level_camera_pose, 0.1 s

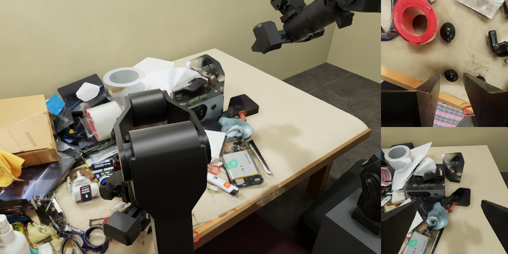R 189 301 765, -45 65 62, 82 2 58, 86. L -89 572 446, 0 100 -2, 47 2 88, 31. Camera 587, 0 58 81, 100 0 0
R547575441455565562582502558086 L478643362500600498547502588031

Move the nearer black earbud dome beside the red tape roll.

R547575441455564562582502558086 L478643362500600498547502588012
